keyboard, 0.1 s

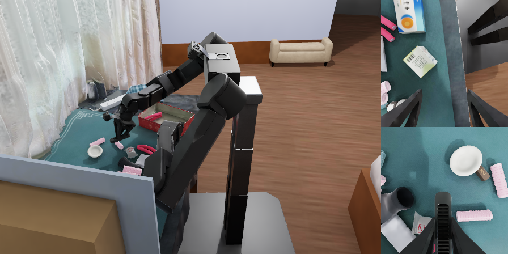R -322 935 1291, -36 90 -25, -54 2 84, 20. L -61 918 1132, 7 96 25, 95 1 -30, 61. Base. Camera 1035, 0 56 83, 100 0 0

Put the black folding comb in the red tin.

R> d14 w22 q3 x20
